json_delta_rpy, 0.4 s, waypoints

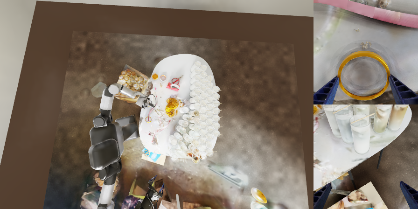R 348 -505 226, 71 42 -56, 52 -86 2, 103. L 379 292 28, 13 -11 -99, -64 -76 0, 76. Camera 469 153 1167, 2 9 -100, 97 -23 0

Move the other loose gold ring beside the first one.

{"left": {"position": {"x": 1.5, "y": -1.7, "z": 34.3}, "rotation": {"roll": -0.1, "pitch": -0.3, "yaw": -0.3}, "grip": 0.62}}
